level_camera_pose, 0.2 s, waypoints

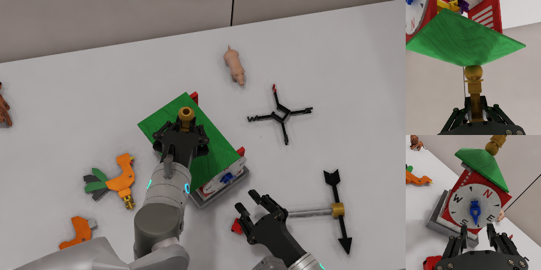R 83 970 277, -60 2 80, 62 -62 48, 31. L -27 817 371, 13 50 86, -99 2 13, 15. Camera 1065, 0 92 39, 100 0 0
R521743319440502580562438548031 L493704343513550586401502513015

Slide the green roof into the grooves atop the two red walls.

R521743319440502580562438548032 L496704345513550586401502514000
